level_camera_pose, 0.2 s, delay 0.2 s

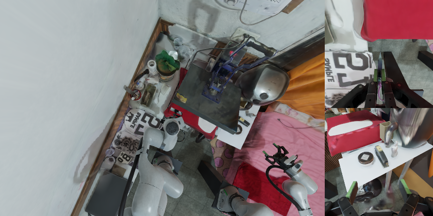R 787 1180 -248, -53 47 71, 80 1 60, 91. L 46 1157 -71, -2 100 2, 92 2 -40, 11. Camera 1319, 0 100 4, 100 0 0
R697795188447547571580501560091 L512789232498600502592502460011

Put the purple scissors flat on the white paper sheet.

R697795188447546571580501560091 L529788227500600500582500443000
